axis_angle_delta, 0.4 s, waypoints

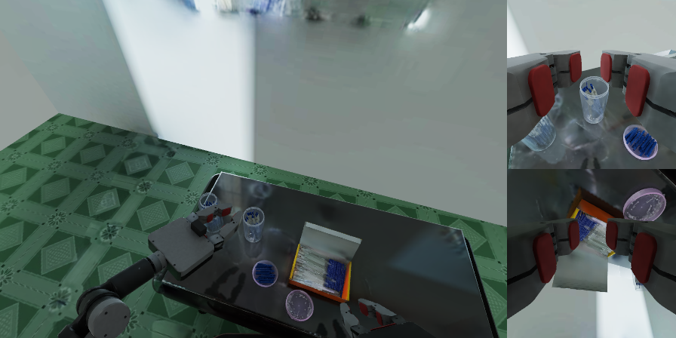R 259 -296 143, 57 11 -81, -19 98 0, 42. L 504 63 268, 72 -62 -31, -66 -75 -3, 32. Base. Camera 81 0 944, 67 0 -74, 1 -100 1

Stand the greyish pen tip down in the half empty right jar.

right position: -0.1 -1.1 2.1; rotation: -0.19 0.42 0.89 0.4; gripper: 4.2
left position: 0.0 0.0 0.0; rotation: 0.44 0.41 0.80 0.2; gripper: 3.1
base: 0.0 0.0 0.0
